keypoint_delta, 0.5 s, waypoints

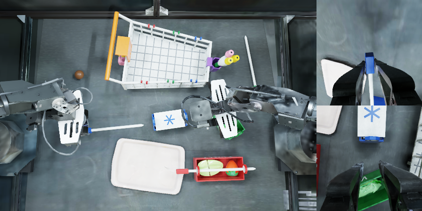R 138 765 78, -43 90 -8, -20 -1 98, 23. L -208 788 33, 5 95 -32, -9 32 94, 13. Camera 862, 1 99 14, 100 -1 0

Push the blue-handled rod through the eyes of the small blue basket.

R494511498489496508495497500 L513501503500494483499501508
